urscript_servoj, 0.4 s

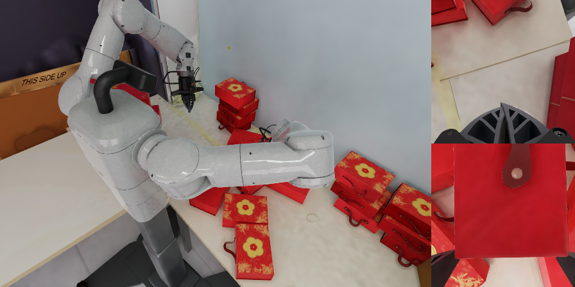R joints 17 -38 -49 -93 47 21 43, 417 -234 169, 3 25 -97, 99 -11 0, 89. L joints -46 -82 90 -89 -78 -28 -53, 406 198 288, -18 -20 -96, -91 41 8, 2. Camera -213 -501 980, 54 47 -70, 65 -76 0
servoj([0.2976, -0.6670, -0.8520, -1.6219, 0.8244, 0.3752, 0.7532]) # right
rq_move(3) # right
servoj([-0.8090, -1.4354, 1.5785, -1.5538, -1.3549, -0.4833, -0.9311]) # left
rq_move(248) # left

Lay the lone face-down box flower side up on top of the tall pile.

servoj([0.2797, -0.6804, -0.8338, -1.6118, 0.8272, 0.3774, 0.7511]) # right
rq_move(2) # right
rq_move(250) # left
